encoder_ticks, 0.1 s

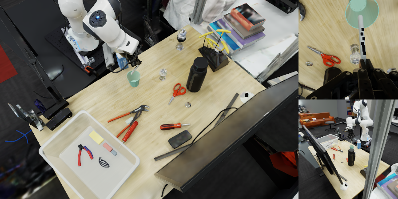R joints 55 -30 -66 -157 -9 153 -57, 431 21 211, 19 35 -92, -82 57 5, 7. Camera 900 -415 1029, -31 34 -89, 75 67 0
2677,1709,1295,258,1940,3794,1398,7

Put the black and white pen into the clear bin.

2664,1709,1304,254,1925,3780,1420,0
